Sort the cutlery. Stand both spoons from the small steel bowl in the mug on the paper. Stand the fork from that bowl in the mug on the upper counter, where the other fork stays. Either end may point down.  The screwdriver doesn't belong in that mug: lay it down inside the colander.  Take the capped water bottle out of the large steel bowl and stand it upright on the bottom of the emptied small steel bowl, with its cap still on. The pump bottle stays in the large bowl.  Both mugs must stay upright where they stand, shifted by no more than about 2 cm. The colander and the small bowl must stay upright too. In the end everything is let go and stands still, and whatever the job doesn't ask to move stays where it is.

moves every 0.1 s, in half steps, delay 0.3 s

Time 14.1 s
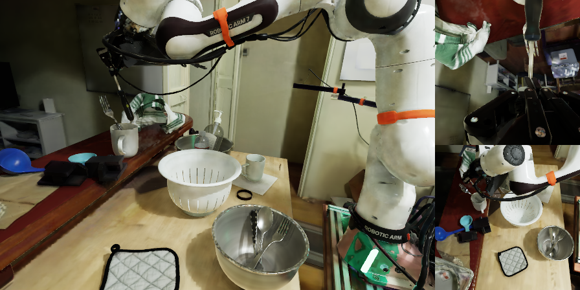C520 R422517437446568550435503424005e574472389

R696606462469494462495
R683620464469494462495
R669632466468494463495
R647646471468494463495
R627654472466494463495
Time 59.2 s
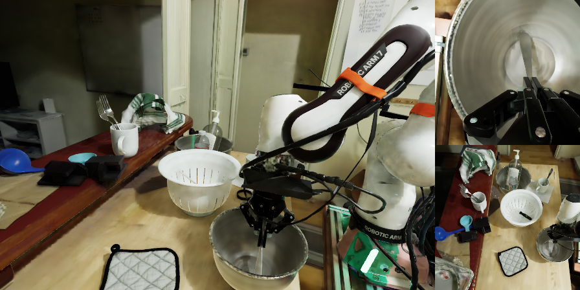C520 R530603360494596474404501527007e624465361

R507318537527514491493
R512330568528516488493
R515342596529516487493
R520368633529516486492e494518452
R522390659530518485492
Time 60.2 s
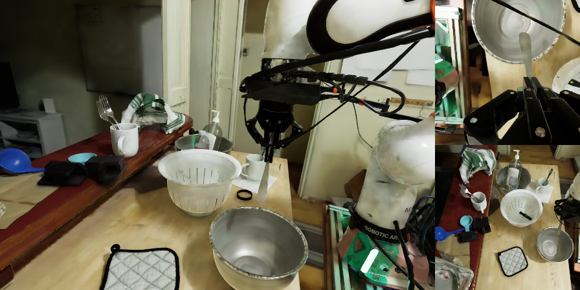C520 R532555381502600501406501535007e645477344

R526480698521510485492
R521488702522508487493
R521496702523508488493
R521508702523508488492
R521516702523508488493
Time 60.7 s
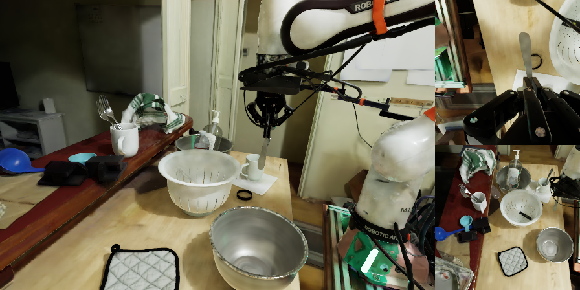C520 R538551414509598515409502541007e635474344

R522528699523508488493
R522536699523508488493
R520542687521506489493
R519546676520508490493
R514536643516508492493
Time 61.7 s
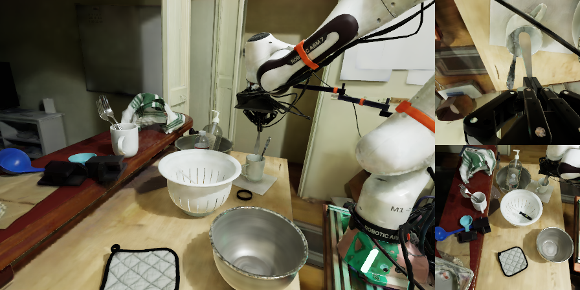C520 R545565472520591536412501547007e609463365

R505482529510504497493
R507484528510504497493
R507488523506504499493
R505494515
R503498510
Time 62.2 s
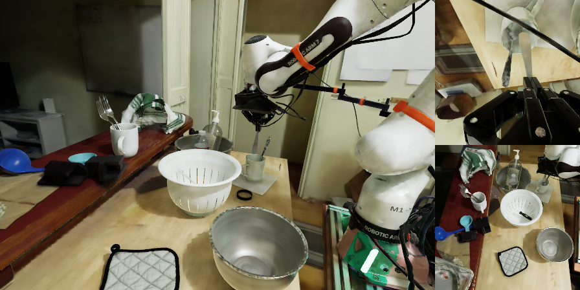C520 R545565475521591537412501547007e607462369

R500502504
hold
hold
hold
hold
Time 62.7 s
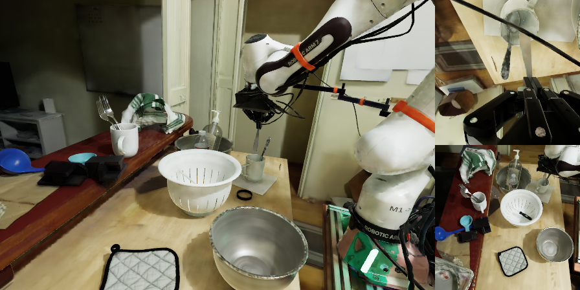C520 R546564477522590539413500549007e607462369

hold
R502518504
R502536508500500504493
R503562510
R504586509498500505493
R504598503
R501602497
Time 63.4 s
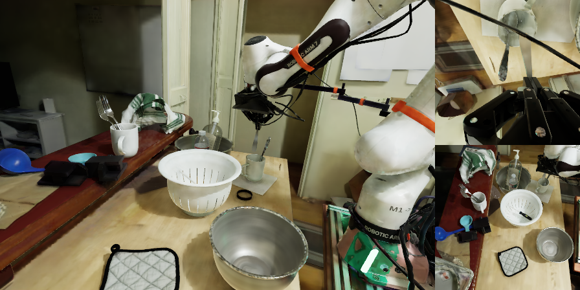C520 R545566478521590539413499549007e606462371

R499588494
R498570492
R499554494
R502544495
R502538495
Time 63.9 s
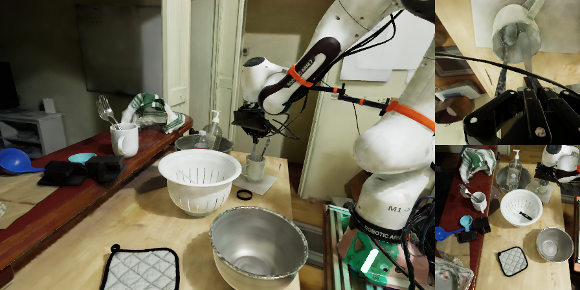C520 R545582480519590539413498548007e602462380

R504538494
R504526494
R505518493
R506508495
R506502495
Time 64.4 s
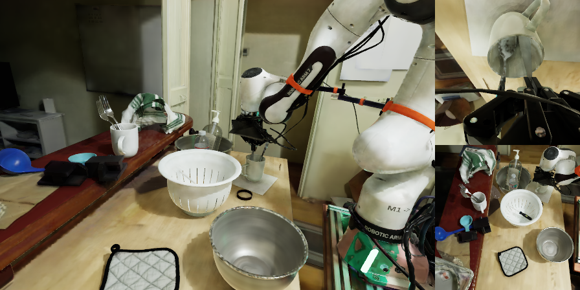C520 R544590480519590538413498548007e599463386

R506502495502500499524
R506502495502500499524
R506502495500500500524
R506502495500500500515
R506500495500500500506
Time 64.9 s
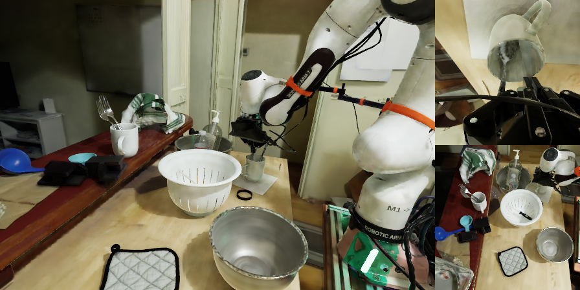C520 R544591480519590538413498549012e599463388

R504500496
R504498498
R502496499
R502494499
R502496499
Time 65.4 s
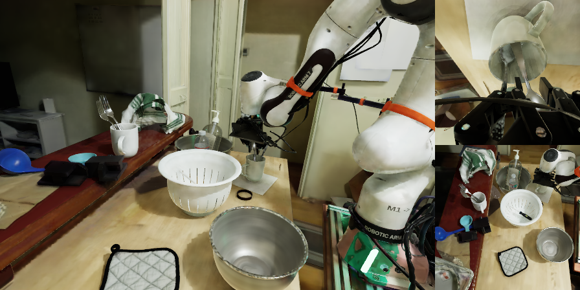C520 R544592479519590538413498549032e599463388

hold
hold
hold
hold
hold
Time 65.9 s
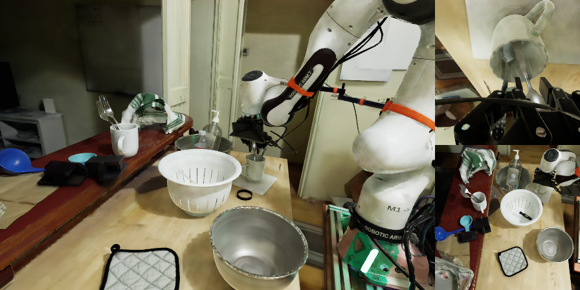C520 R544591479519590539413498549032e599463386

R496480496496498502500
R493458490494496501500
R490416480487492502500
R487382471483488502500
R476358465478484500500
R465348462476480501500
R433360464472478503500
R404378470469476505500
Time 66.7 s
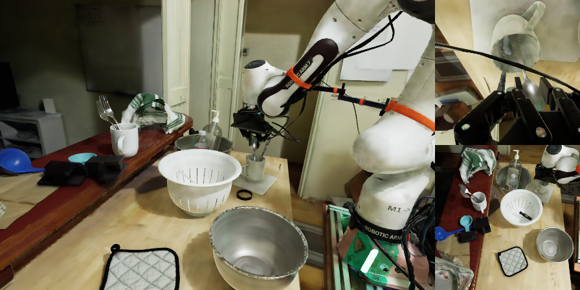C520 R543581478516592535412498547032e602462380

R366406483464476505500
R335428493461474506500
R310456506458474505500
R294478514456474506500
R300512516456474506522
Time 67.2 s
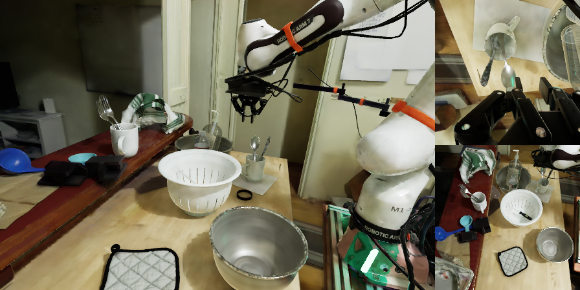C520 R530555473510596527407499536032e605462373

R309538516458474505522
R352558512464480505520
R389564507469484505511
R433548500476488501500
R461526493482490500500
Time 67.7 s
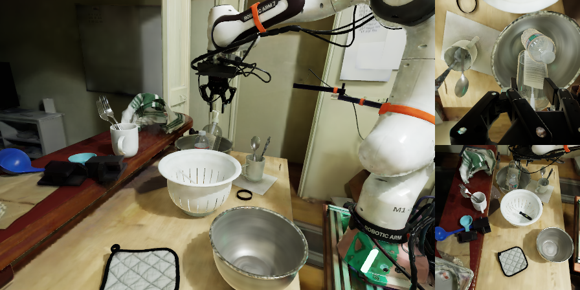C520 R499551475502599512403499523048e593465394

R474506488487492500500
R483498484488494499500
R487498482488494499500
R488502481487494497500
R489504488490496498500
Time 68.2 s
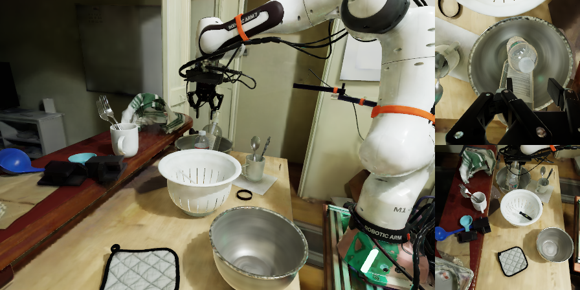C520 R489558477499600505402498519054e586470405

R491508496493498499500
R496508502
R500506504
R502500504
hold
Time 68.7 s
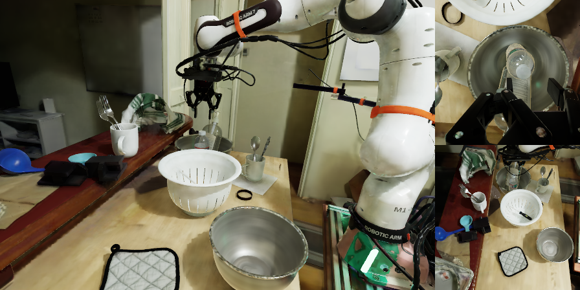C520 R488558474500600500401500516054e585471406

R502496499
R503496496
R504498498
R504498498
R504498498
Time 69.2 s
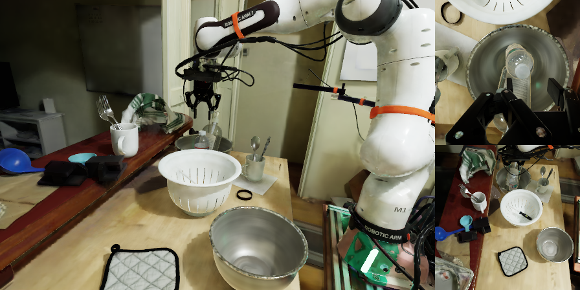C520 R487558475500600499401500516054e584472407

R504498498
R504498498
R504520500
R505540502
R505560502
R502574504
R496570506
R494560505
R492548506
R493542508505500502500
R493530508505500502500
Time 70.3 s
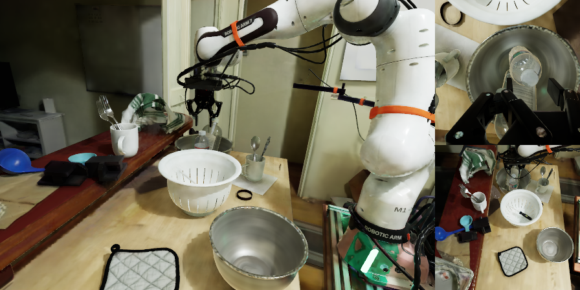C520 R489566475501600498401502517054e583472408

R493522508505500502500
R491516509507500501500
R492514511507500501500
R492514511507500501460
R492514511507500501460
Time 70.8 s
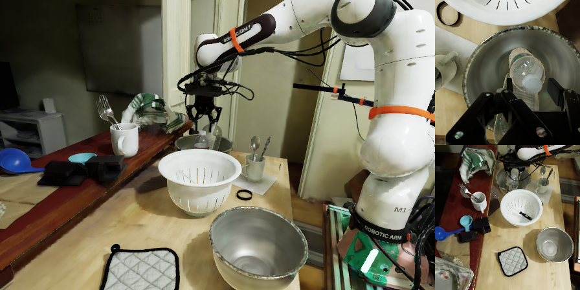C520 R489571474501600497401502517054e583473409

R496514509505500502460
R498512505504502500460
R499506503503502501467
R501504502502502499472
R503504501500500500472
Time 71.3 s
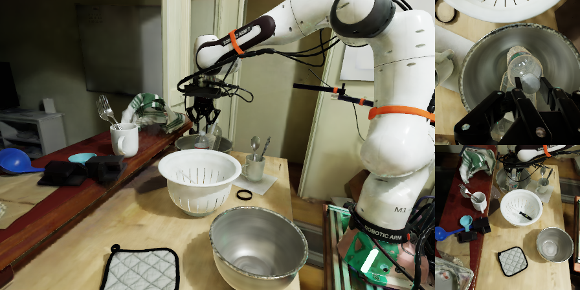C520 R488572475500600499401500516030e582473409

R503504501500500500472
R503504501
R503504501
R503504501
R503504501
R503504501
R503504501
R503504501
R502484499
R503466496
R502442495500498500490
R501418493500496500490
R500380491499490498490
R501346488497486499490
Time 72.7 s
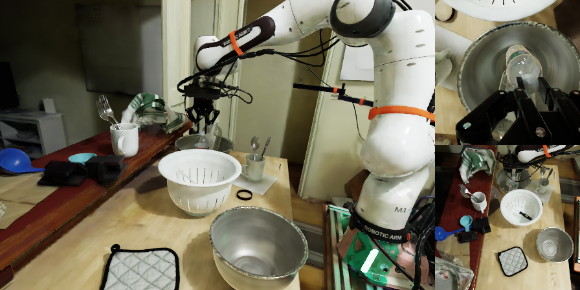C520 R488572476500600500401500517027e583473409

R497312486498478501490
R496294484496474502490
R501292462496470502490
R505298444494466501490
R517330400492464502490
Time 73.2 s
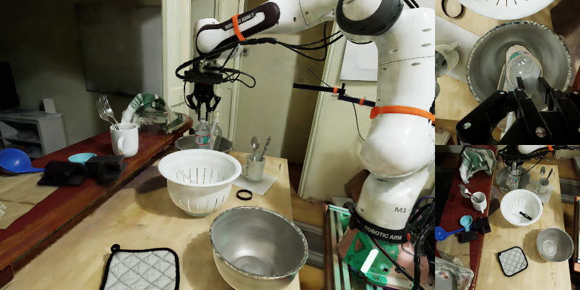C520 R488556476501600502401501512027e584471406

R528358365490462503490
R542398331492462502490
R555426311494462501490
R569454299494464501490
R578470295496466502490
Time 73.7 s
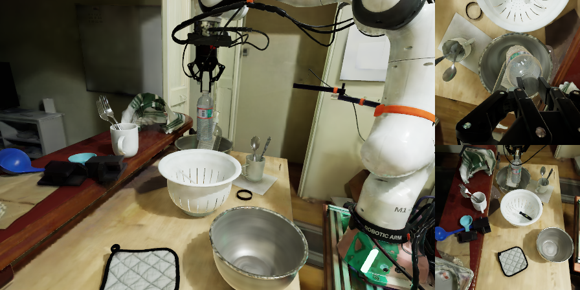C520 R490528466501600502400501495027e589467397

R583476297496468502490
R583480301497468504490
R582480302498468505490
R578480304498468505490
R578482304498468505490e622528391
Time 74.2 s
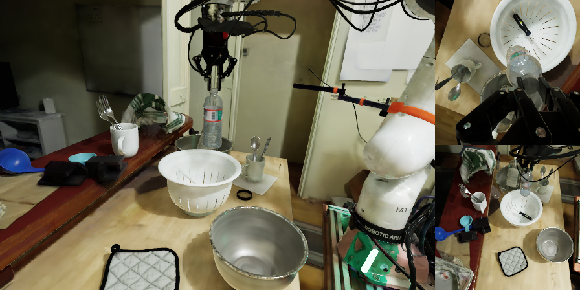C520 R498524433502600501403502476027e602463376

R576482305497468504490e621534408
R576488305496468504490
R574492308496468504490
R571508312496466504490
R570522315496466504490
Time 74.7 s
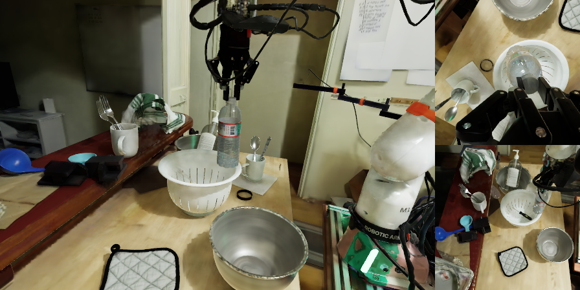C520 R510525400502600502408503461027e620465357

R565556331496466504490
R557582350496468504490
R541604385496472504490
R529616411494476505490
R516596443494482505490
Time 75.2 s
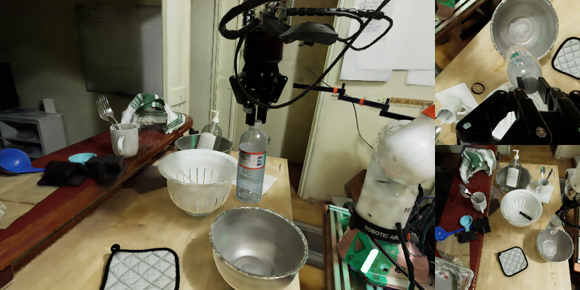C520 R521534369503600502417503445027e637472349

R505570462492486506490
R496528470492488506490
R492498471492490506490
R490480467492490506490
R491474464492490506490
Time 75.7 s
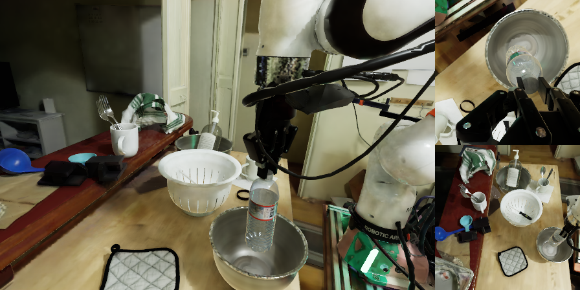C520 R527556359503600503421505438027e644475347

R491472464492490506490
R491472464492490506490
R492474471494492505490
R495478478497494504490
R498486487
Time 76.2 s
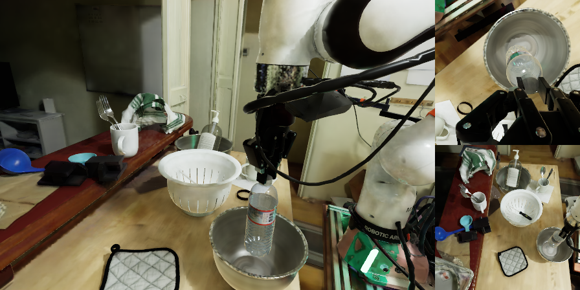C520 R527558358502600502422503437027e644476347

R502494495
R504500500
R505502502
R504502503
hold
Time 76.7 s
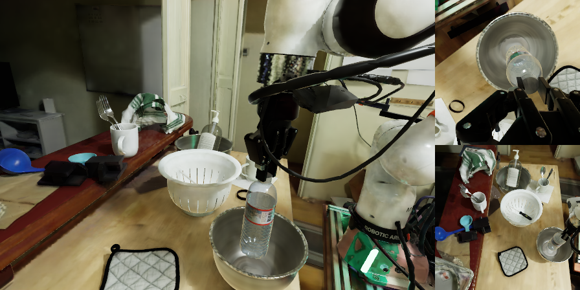C520 R525555355498600501424499435027e646477346

hold
hold
hold
hold
hold
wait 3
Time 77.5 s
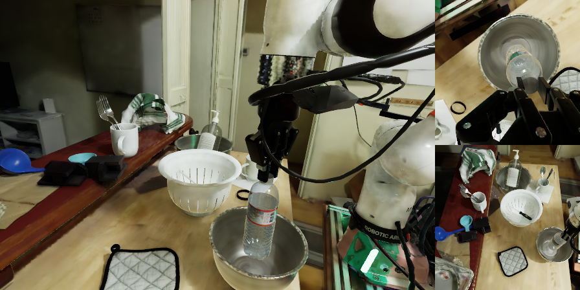C520 R526555355500600500424500435027e646477346

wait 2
R502518499
R502538499
R503562501
R501580502
R497576504
R497566504
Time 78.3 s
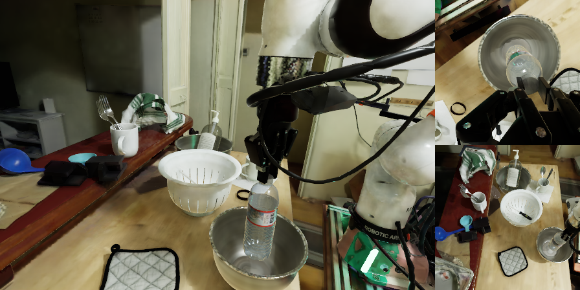C520 R526557355501600500424501435027e645476346

R495550503
R495542503501500506490
R495538503501500506490
R495538503501500506490
R496530502501500506490
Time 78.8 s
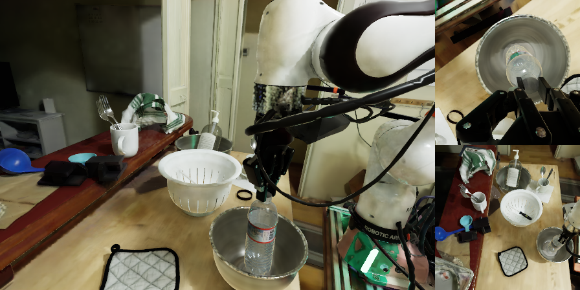C520 R527567355503600500424502435027e642475347

R497524504501500506490
R497518504501500506490
R497514504501500506490
R496514502503500505490
R495514503503500505490
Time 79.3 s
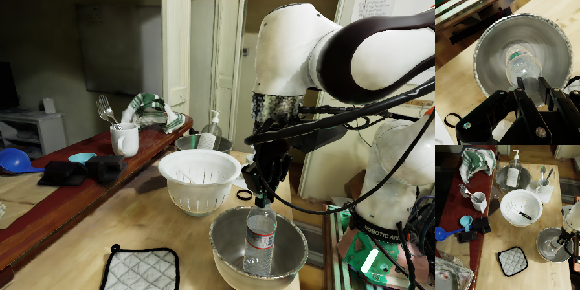C520 R527570355503600499424502435027e641474347

R497512504503500505527
R501510502502500504527
R503504501501500502527
R504502498501500502520
R504502498500500500511
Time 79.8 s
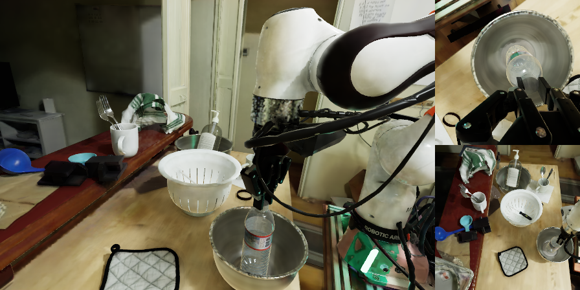C520 R526571355501600500424501435031e641474347

R506502499
R504502500
R504502500
hold
hold
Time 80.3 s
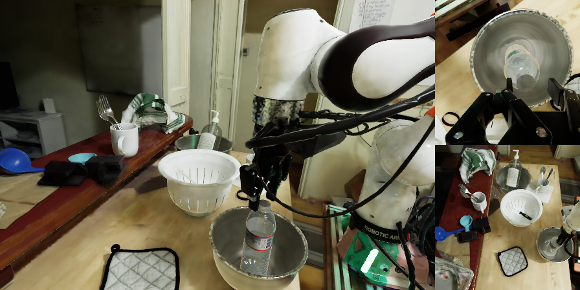C520 R526572355500600500424500435054e642475347

hold
hold
R500482500500500500533
R500464500500500500533
R500426500500500500531
R502392499499500498522
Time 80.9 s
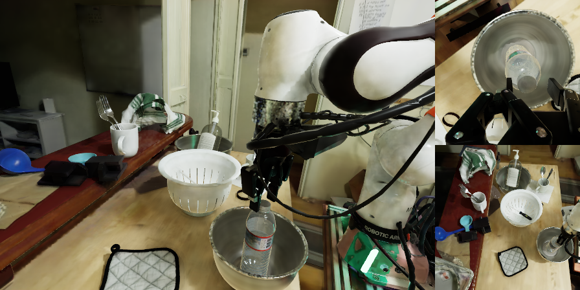C520 R526572355500600500424500435055e642475347

R502368499501500497513
R504360504
R506382508504500496500
R505406511504500494500
R505442513505502493500
